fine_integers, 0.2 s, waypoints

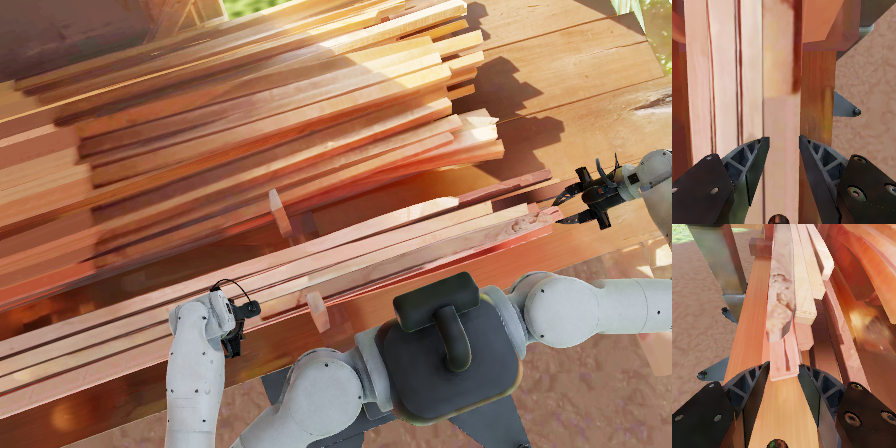R 197 -444 112, 4 66 -75, 100 -1 4, 32. L 195 344 145, 2 -11 -99, -100 -1 -2, 31. Camera -4 181 1514, 24 -8 -97, -33 -94 0
19664,-44415,11174,-18167,-18193,-7181,3186,19548,34369,14454,21812,-21622,1451,3110

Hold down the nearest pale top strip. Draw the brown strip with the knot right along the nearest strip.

19653,-44411,11171,-18176,-18182,-7194,2034,19565,33578,14554,21736,-21650,1492,2119
